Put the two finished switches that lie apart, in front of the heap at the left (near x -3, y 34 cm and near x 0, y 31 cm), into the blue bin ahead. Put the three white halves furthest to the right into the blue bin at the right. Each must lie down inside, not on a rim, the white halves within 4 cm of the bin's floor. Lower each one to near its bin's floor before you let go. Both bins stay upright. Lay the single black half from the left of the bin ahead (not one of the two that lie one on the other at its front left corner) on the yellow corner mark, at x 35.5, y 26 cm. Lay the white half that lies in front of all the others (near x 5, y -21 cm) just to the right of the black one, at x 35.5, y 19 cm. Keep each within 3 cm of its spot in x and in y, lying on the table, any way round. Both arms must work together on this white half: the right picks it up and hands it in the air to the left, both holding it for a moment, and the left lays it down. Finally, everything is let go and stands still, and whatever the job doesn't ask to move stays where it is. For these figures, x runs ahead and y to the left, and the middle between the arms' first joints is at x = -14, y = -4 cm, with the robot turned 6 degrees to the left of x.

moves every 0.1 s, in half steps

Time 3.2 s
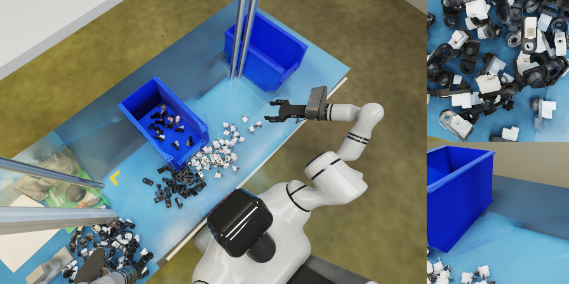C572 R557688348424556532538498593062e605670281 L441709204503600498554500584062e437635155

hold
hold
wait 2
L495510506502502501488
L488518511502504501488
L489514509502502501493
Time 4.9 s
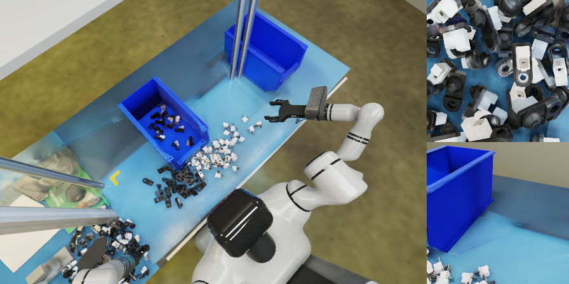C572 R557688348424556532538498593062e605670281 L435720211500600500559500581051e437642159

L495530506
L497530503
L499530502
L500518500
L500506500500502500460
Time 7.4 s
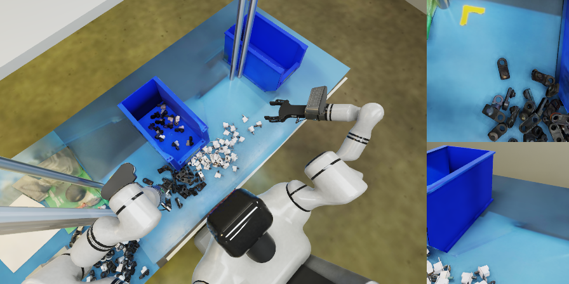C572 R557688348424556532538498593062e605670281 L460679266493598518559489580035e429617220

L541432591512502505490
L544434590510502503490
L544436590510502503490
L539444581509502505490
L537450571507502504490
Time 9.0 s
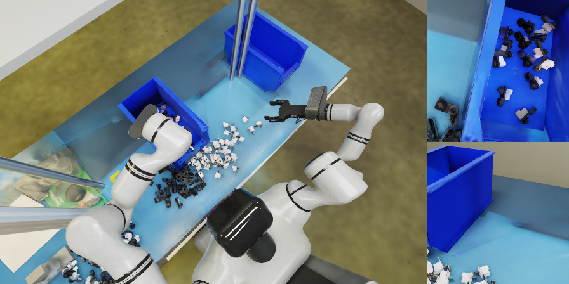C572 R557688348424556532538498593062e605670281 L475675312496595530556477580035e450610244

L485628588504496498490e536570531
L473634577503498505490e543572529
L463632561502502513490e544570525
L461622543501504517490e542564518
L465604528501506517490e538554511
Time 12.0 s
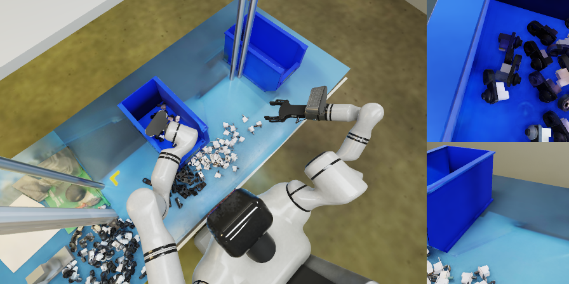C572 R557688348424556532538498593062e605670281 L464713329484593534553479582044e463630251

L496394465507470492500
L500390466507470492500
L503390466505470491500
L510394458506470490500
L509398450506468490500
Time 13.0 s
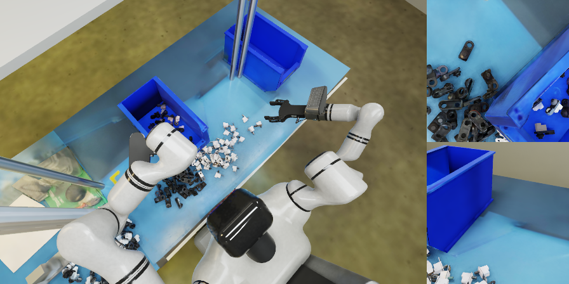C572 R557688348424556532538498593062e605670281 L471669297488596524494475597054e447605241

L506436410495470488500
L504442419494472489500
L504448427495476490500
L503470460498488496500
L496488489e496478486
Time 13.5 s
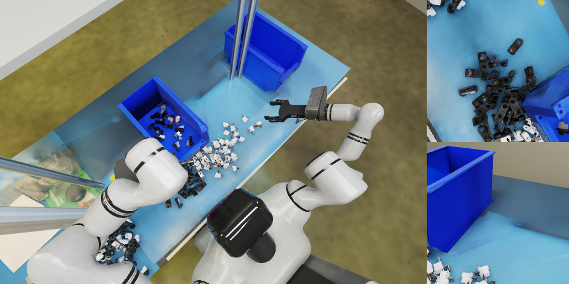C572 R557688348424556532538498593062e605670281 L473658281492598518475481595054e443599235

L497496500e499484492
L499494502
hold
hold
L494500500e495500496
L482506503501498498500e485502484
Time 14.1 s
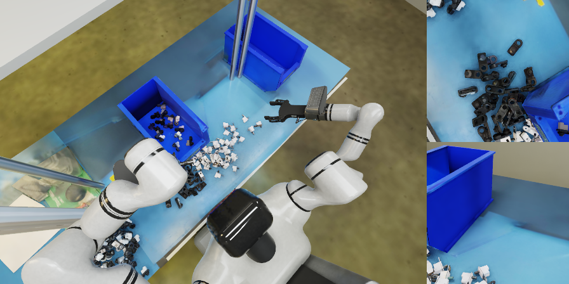C572 R557688348424556532538498593062e605670281 L472658281492598518475480595054e442597233

L462516501504494495500e469504468
L443528499507492495500e455508448
L424538490505490497500e448510432
L410550478504488495500e445510416
L402560461504486495500e447510399
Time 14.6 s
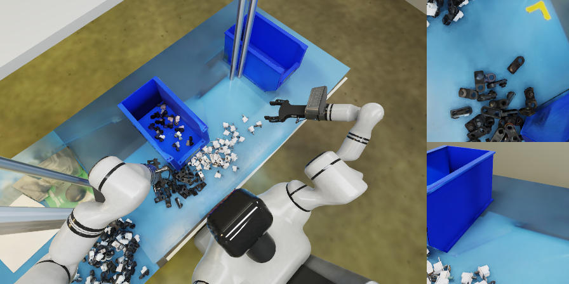C572 R557688348424556532538498593062e605670281 L456668278495597522468478592054e432599218

L398570441502484494500e453508383
L402580418500484494500e466504373
L410586393497482495500e482498368
L425588372494482495500e499490370
L442584355491482492500e515482376
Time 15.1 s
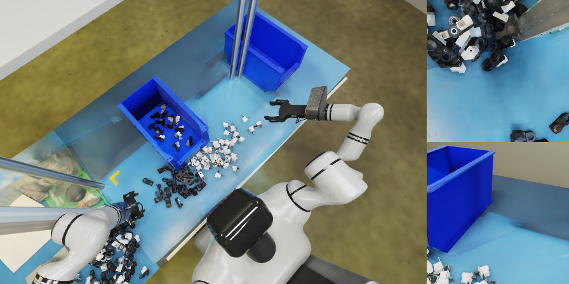C572 R557688348424556532538498593062e605670281 L436690253498598518457483588054e426599187

L466578347489480491500e528474384
L487568344489478491500e539466399
L507554348491480489500e549460413
L518540360491478492500e552458431
L526530375492478493500e550458448
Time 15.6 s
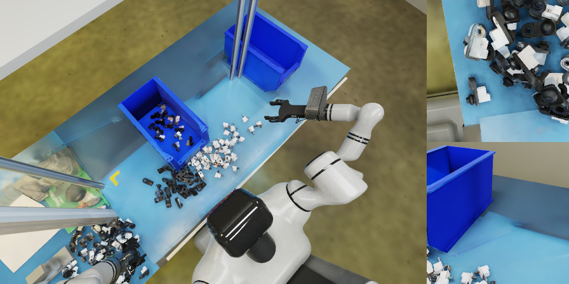C572 R557688348424556532538498593062e605670281 L436705218505599511443494582054e435592166

L529520393492482493500e546460465
L528512416494484495500e538466477
L521506442496488499500e527474487
L513502464496492499500e516484493
L502500486e507494498
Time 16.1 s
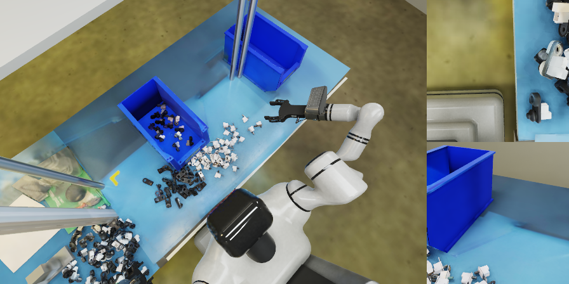C572 R557688348424556532538498593062e605670281 L443708199508599507434500575054e443585160

hold
hold
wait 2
L494510498499500502500
L491522495496500505500
L496520499
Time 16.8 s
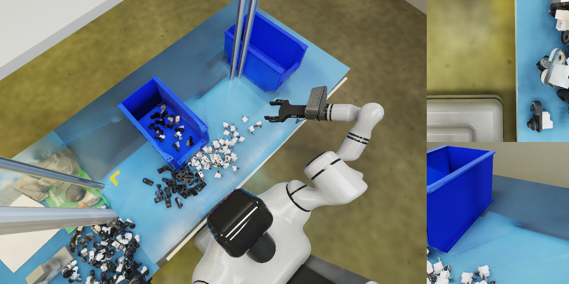C572 R557688348424556532538498593062e605670281 L441711198506600505433500574054e441587161

L498522499497504503500
L495526496496502505500
L497528497496504505500
L498524499
L500524497497502503500
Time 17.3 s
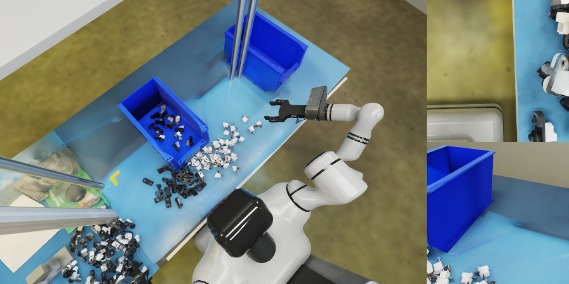C572 R557688348424556532538498593062e605670281 L440717197502600502433500574054e437593161

L495528496
L498530496497504503500
L498526496
L500526497
L497528497
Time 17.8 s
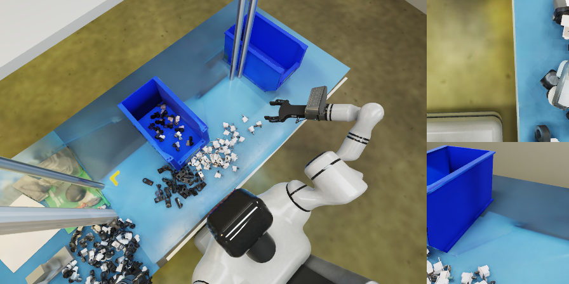C572 R557688348424556532538498593062e605670281 L438723196500600500434500575054e434599162

L501524498
L503512500500500500460e497522492
L503504500500500500460e501514493
L504502498498500499460
L505502497498500499466
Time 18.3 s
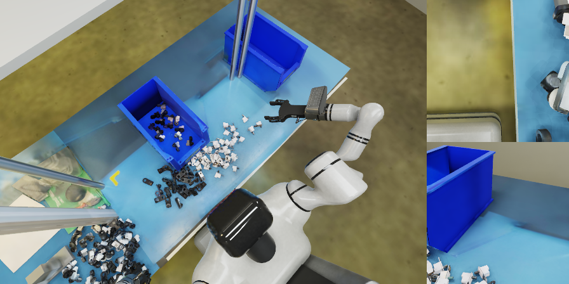C572 R557688348424556532538498593062e605670281 L438725196499600501434499575035e433603161

L505502497498500499466
L505502497498500499466
L505466507
L504430517500502500490
L488422553502508504490
L483430578500512506490
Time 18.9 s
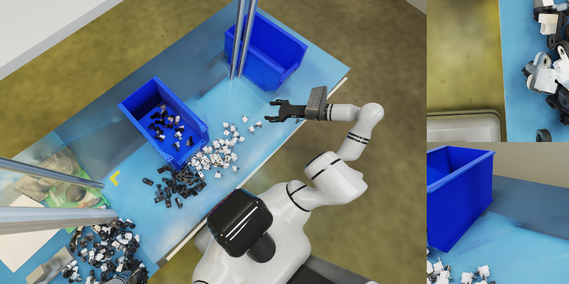C572 R557688348424556532538498593062e605670281 L438713203499600500436499577035e435595164

L486436599503516505490
L492438596505516504490
L496438597505514504490
L499438597502516504490
L507438599502516504490
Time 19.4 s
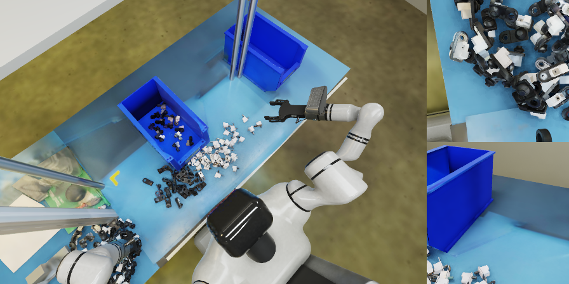C572 R557688348424556532538498593062e605670281 L435697228494600503446494584035e430593177

L513438598503516503490
L520438594505526507490
L524438592505536510490
L532440591505538510490
L538440588506538511490
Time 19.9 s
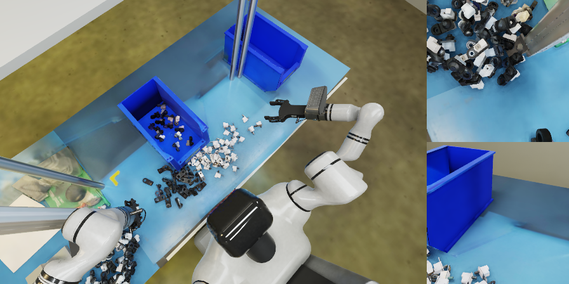C572 R557688348424556532538498593062e605670281 L438682249489599509466488593035e428592193

L545440586506540511490
L545440586506538511490
L548440586506538511490
L549440584506538511490
L549442584505538512490
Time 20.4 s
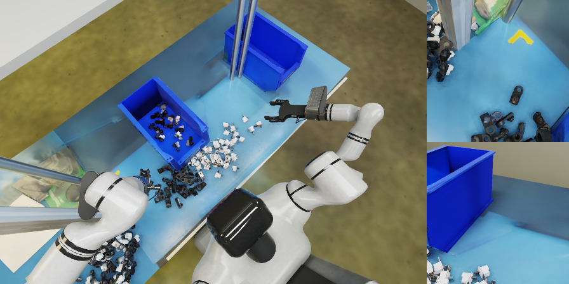C572 R557688348424556532538498593062e605670281 L449666271484597520501480598035e434588211

L548440586505538512490
L548440586506538511490
L546442584508538512490
L542448573506534511490
L539454565505528510490
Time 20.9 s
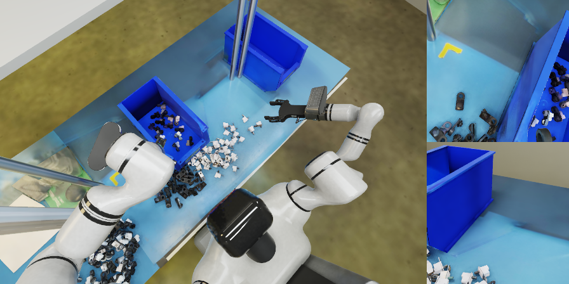C572 R557688348424556532538498593062e605670281 L460651293483593531535476591035e444584225

L523476535502514507490
L511496509
hold
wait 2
L499508507498500499490e500506506
L500528531501498496490e501520520
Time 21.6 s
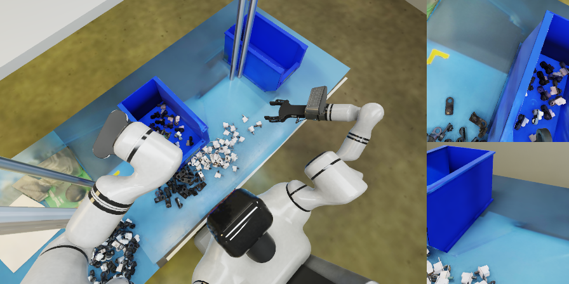C572 R557688348424556532538498593062e605670281 L462649299482593533541476588035e448585230

L499556560502496494490e504538538
L496586581501496493490e511558554
L493614591501496493490e517576563
L488640590500494497490e522592564
L485656579500496503490e530600560
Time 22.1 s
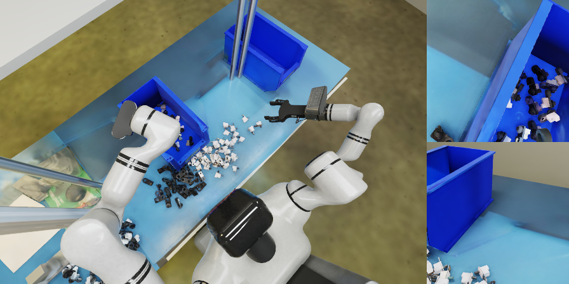C572 R557688348424556532538498593062e605670281 L458674320483592535534472590035e452601243

L485666564499500507490e535604551
L485664545498502509490e541604541
L492652528497506510490e543596529
L498630514495508512490e541582520
L502596507497506510490e535562512
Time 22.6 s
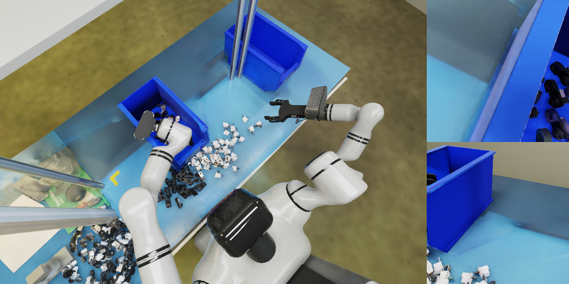C572 R557688348424556532538498593062e605670281 L453710330475591534539477589035e461623251

L504560501498506506490e520538504
L506526500e504516501
L500506500
hold
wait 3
L499510504
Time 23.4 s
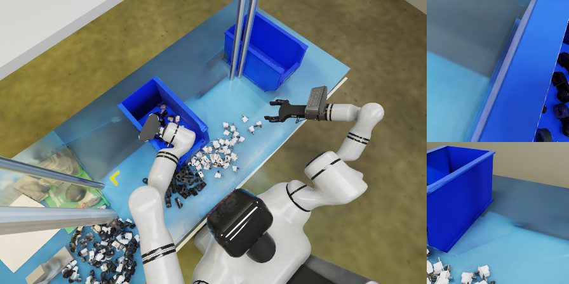C572 R557688348424556532538498593062e605670281 L453715330474590534541478589035e464628252

L495520509
L498528509
L501530508
L503526508
L505514504501500498514
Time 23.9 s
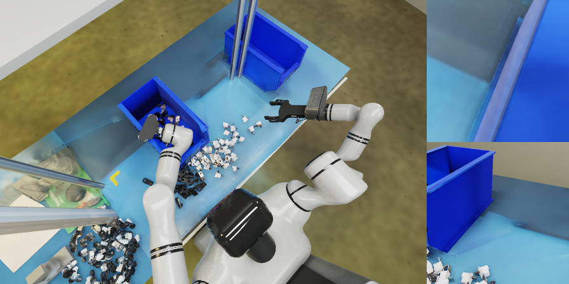C572 R557688348424556532538498593062e605670281 L451721332474590534541479589035e470632253

L510506501501500498511
L498500499500498500508
L494498500
hold
L503502500
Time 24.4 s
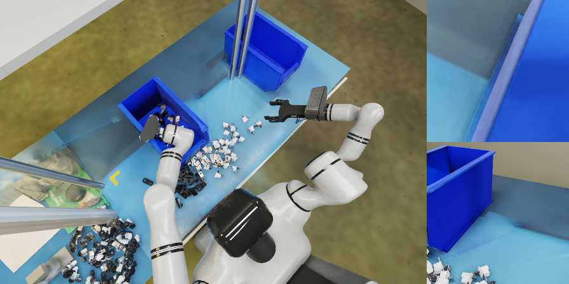C572 R557688348424556532538498593062e605670281 L451721332474590534541478589045e469631253

L513468490
L524436481
L512406476
L508394472
L518390473
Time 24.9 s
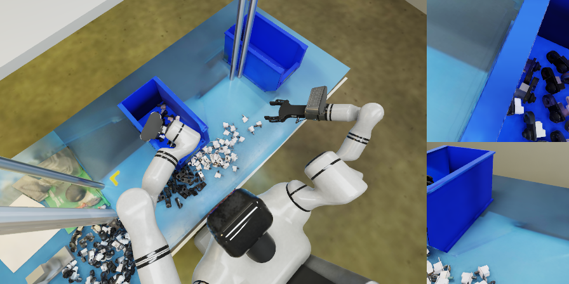C572 R557688348424556532538498593062e605670281 L459703326475591534541478589045e459619250

L521392473
L517394465
L512398455498500499500
L499408436488500492500
L490418423479500485500
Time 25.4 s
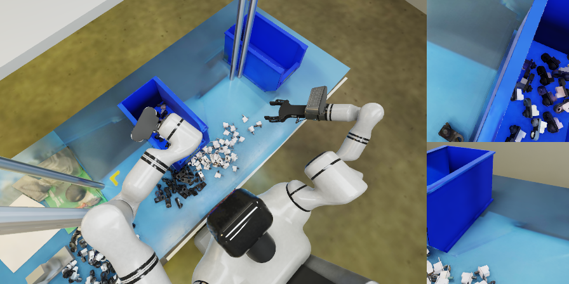C572 R557688348424556532538498593062e605670281 L463679313479594529542482589045e453604245

L482428413476500482500
L479434411476500482500
L477438407474500481500
L480438406474500481500
L482444416477500483500
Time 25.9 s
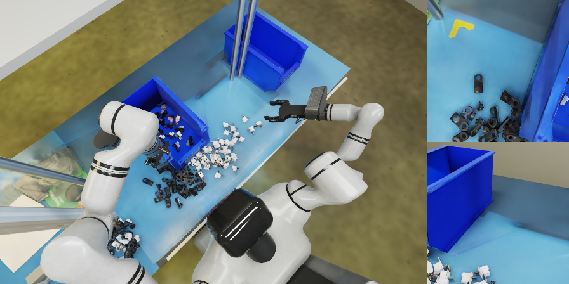C572 R557688348424556532538498593062e605670281 L459665292494599508542495591045e448596238

L485448426480500486500
L493470459490498494500
L499490489
L504498498
hold
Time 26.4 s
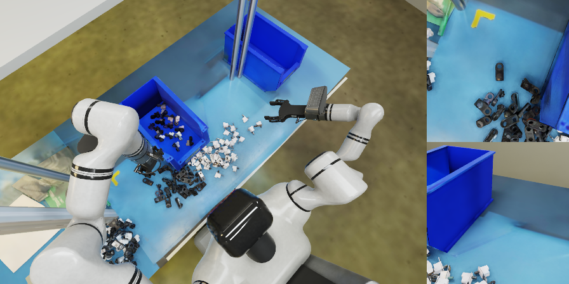C572 R557688348424556532538498593062e605670281 L457658283499600500541500591045e447593236

hold
hold
L492514503e494508500
L469552508500498500500e480528496
L438606507499494502500e462554491
L423648500497494503500e451576484
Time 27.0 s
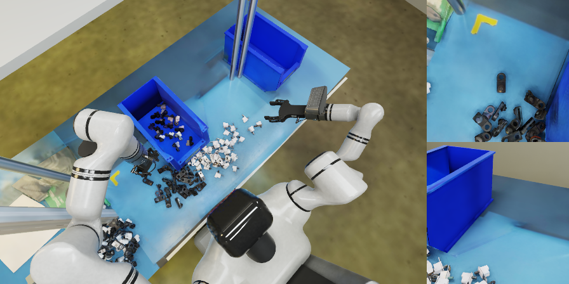C572 R557688348424556532538498593062e605670281 L449672285498600500539500592045e442600234

L425672486e448590474
L441678470498502499500e451594465
L461666459500504497500e459588459
L484634460500504494500e470572464
L498582472e486546477
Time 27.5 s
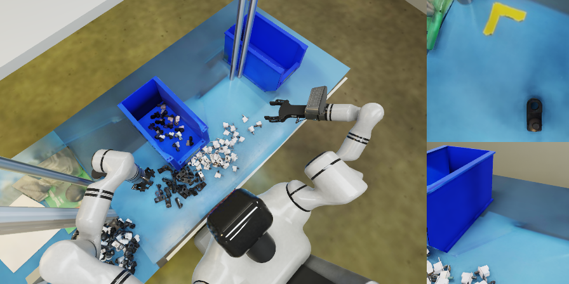C572 R557688348424556532538498593062e605670281 L438709278499600500541500591045e432619227

L501534490e495518490
L501508498
hold
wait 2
L495510503500502500494
L486518507500502500494
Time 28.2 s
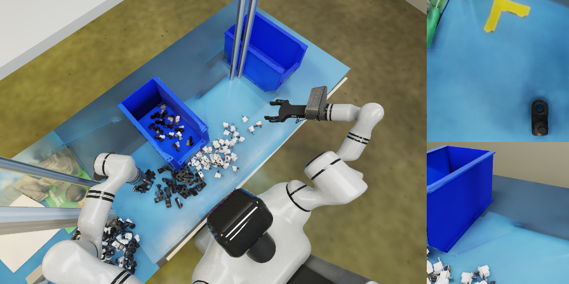C572 R557688348424556532538498593062e605670281 L437713277500600500541500591043e432622226

L489516506
L489516504
L486520507
L482524508
L489518506
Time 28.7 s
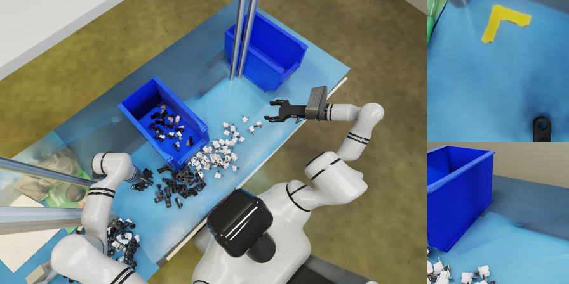C572 R557688348424556532538498593062e605670281 L433718279500600500541500591039e433625228

L492518503
L489524504
L486528504
L492520503
L496520502
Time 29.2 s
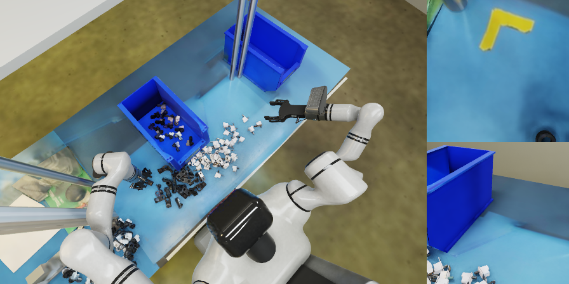C572 R557688348424556532538498593062e605670281 L430723280500600500541500591039e435628230

L496526502
L498522499
L501510498500500500461
L498502499500500500461
L497502497500500500475
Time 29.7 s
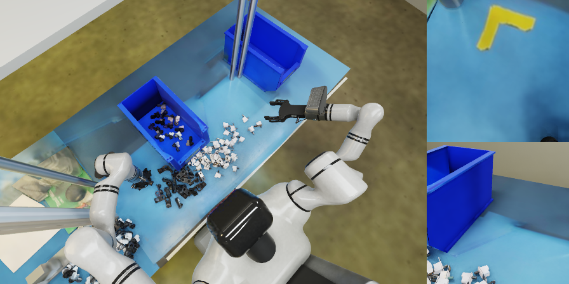C572 R557688348424556532538498593062e605670281 L430726281500600500542500591019e436630230

L498502499500500500482
L498500499500500500482
L497500500500500500482
L489466501499502502490
L483432501499506502490
L458428509502518504490
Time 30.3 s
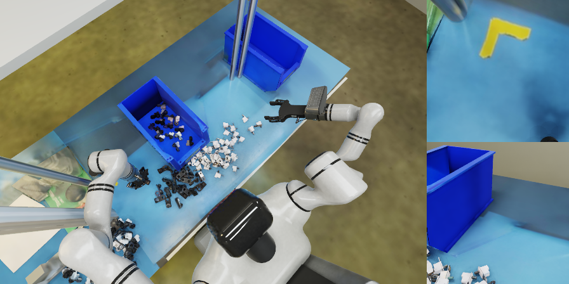C572 R557688348424556532538498593062e605670281 L428718281500600500546500589019e435626230

L438446507500526506490
L459472504499514504490
L492490503
hold
hold
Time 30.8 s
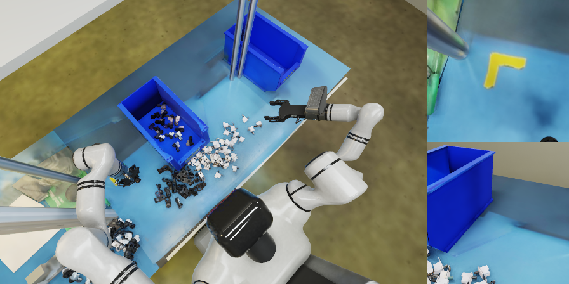C572 R557688348424556532538498593062e605670281 L421713282497600500553502585019e436622232

hold
L500502500e498500499
L497502500500506500490e498502499
L490504502502516501490e498502496
L485506503502522504490e495502493
L479506503503526505490e495502493
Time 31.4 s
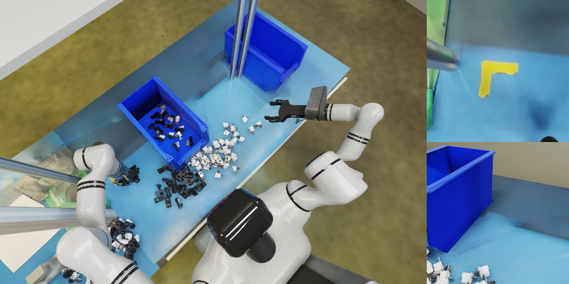C572 R557688348424556532538498593062e605670281 L420714283496600501564501577019e436623232

L473506503503532505490e494502492
L466506503502536507490e495502493
L465506504502540507490e495504493
L465506504502542510490e494504492
L465508504502544510490e494504489
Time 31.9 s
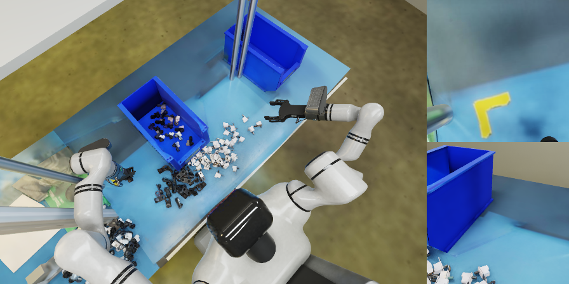C572 R557688348424556532538498593062e605670281 L413715284492599506588505547019e434624230

L462508504501548511490e494504492
L459506502500546513490e494504492
L462506501500546513490e494504492
L462506501498546511490e494504492
L463504500498544511490e495504493
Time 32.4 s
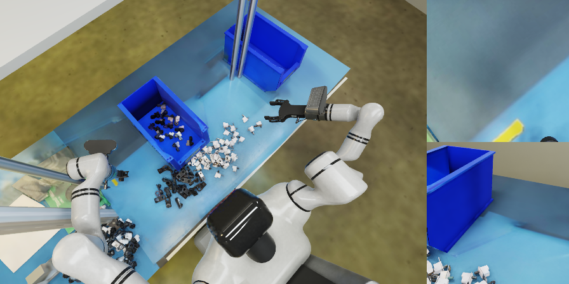C572 R557688348424556532538498593062e605670281 L404717285485598511599515503019e433625228

L466504500498540511490e495504493
L467504498498538511490e495502493
L469502500497534510490e497502495
L474502499497528510490e500504497
L480502501498522509490e498502496
